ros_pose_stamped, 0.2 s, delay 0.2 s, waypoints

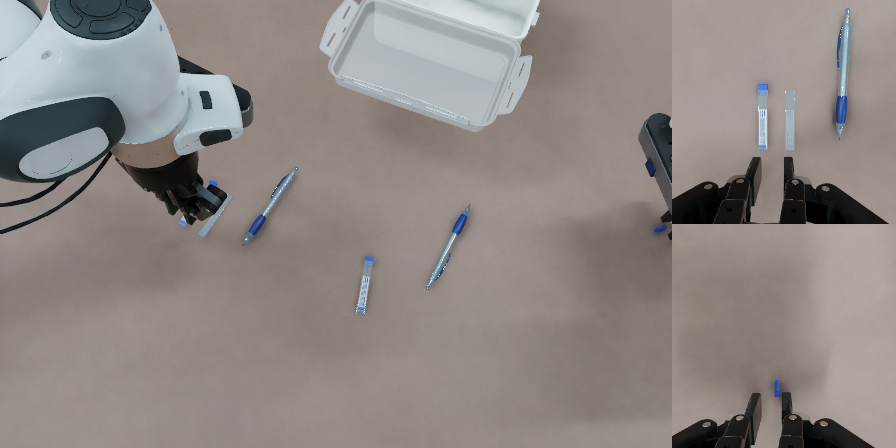R 373 -445 26, -2 1 -100, 99 16 -1, 21. L 369 174 63, 2 1 -100, -50 -87 -2, 23. Camera 0 -3 799, 43 -1 -90, 0 -100 1
right_pose: {position: {x: 0.3727, y: -0.4449, z: 0.0264}, orientation: {x: -0.649, y: -0.761, z: 0.001, w: 0.009}}
right_gripper: {position: 0.0206}
left_pose: {position: {x: 0.3691, y: 0.1741, z: 0.0633}, orientation: {x: -0.967, y: 0.256, z: -0.006, w: 0.009}}
left_gripper: {position: 0.0228}

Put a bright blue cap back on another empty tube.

right_pose: {position: {x: 0.3777, y: -0.4454, z: 0.0163}, orientation: {x: -0.648, y: -0.762, z: 0.003, w: 0.002}}
right_gripper: {position: 0.0197}
left_pose: {position: {x: 0.3595, y: 0.1627, z: 0.0503}, orientation: {x: -0.966, y: 0.258, z: -0.002, w: 0.002}}
left_gripper: {position: 0.0231}
